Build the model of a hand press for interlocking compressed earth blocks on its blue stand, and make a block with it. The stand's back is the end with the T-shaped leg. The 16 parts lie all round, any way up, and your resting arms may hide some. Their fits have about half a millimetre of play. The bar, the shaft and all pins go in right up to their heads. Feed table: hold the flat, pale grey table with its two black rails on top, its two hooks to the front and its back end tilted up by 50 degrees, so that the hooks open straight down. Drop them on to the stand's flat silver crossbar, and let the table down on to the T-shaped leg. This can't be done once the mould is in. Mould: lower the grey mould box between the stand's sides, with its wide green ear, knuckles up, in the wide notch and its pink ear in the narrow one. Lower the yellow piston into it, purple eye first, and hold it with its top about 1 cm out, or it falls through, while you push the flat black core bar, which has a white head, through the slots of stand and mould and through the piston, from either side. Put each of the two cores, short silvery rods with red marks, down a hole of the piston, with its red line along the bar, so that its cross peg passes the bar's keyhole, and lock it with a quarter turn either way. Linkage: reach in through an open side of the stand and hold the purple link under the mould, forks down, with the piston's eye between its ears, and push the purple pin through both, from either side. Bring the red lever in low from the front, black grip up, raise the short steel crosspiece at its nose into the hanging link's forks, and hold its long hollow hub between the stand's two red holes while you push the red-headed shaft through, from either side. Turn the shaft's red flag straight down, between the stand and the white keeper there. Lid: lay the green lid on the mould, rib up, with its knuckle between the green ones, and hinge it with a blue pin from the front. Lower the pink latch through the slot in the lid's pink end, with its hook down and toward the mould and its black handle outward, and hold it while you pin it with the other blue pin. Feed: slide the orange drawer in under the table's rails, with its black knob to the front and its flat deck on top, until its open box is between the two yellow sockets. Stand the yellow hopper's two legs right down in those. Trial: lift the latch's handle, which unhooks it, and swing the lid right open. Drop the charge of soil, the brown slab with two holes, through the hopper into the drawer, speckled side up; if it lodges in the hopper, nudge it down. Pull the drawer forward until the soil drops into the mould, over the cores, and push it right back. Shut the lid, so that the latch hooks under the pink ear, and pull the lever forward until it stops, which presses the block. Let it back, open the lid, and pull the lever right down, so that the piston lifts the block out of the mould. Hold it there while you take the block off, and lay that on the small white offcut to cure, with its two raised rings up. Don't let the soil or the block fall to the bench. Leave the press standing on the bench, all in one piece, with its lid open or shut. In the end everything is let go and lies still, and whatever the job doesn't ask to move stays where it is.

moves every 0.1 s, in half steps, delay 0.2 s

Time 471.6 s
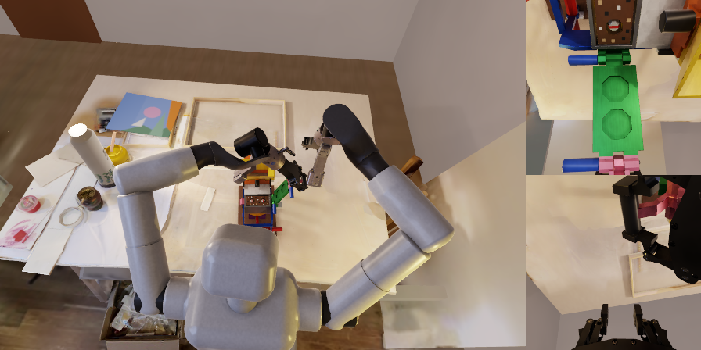C556 R546708418495589545402487516031e591661322 L541722395564577503496499600039e427669357

L462472501
L452468502
L454474504
L462486503
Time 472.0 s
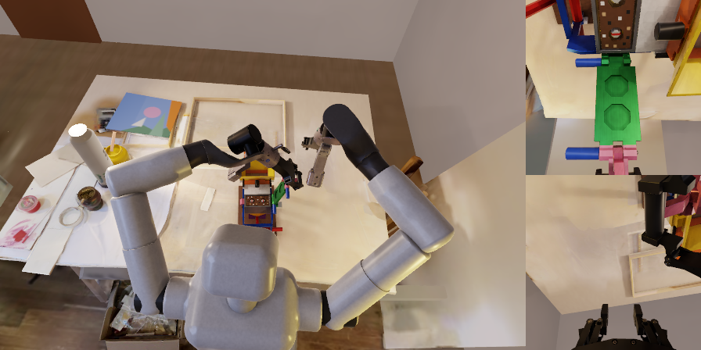C556 R546708418495589545402487516031e591661322 L535717394564577502497500600039e423668355

L466494501
L468492501
L468492503
L476494504
